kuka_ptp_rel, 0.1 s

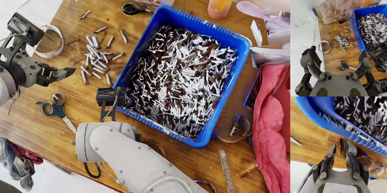R joints -25 -76 2 -90 -38 53 76, 378 15 15, 27 2 -96, 44 -89 11, 24. L joints 89 -85 -92 -128 79 -8 -64, 456 230 175, 81 -14 -57, -18 -98 -1, 121. Camera 208 -123 1008, 28 13 -95, 43 -90 0

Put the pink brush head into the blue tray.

R: PTP_REL {A1 -0.06, A2 -0.01, A3 0.08, A4 0.19, A5 0.19, A6 -0.20, A7 -0.01}
R: GRIP(11.0)
